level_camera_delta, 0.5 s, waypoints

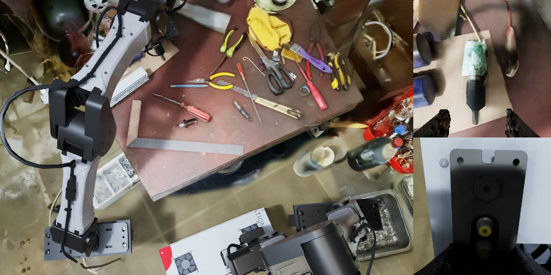R 126 1039 -62, -12 99 -4, -36 0 93, 42. L -133 814 483, -12 92 37, 90 -6 43, 45. Camera 898, 0 97 25, 100 0 0

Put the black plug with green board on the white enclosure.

R501494501501500499512 L500500500500500500499
